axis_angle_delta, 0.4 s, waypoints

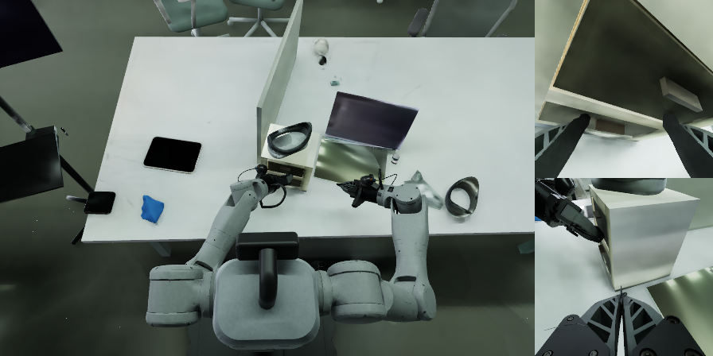R 447 -292 153, 50 71 -50, 82 -57 0, 0. L 514 -82 99, 60 -58 -56, -20 -78 59, 81. Camera -129 16 1231, 49 -3 -87, -2 -100 2

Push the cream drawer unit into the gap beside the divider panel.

right position: 0.0 0.0 0.0
left position: 4.5 -1.1 0.3; rotation: -0.05 -0.99 0.11 0.5; gripper: 8.2
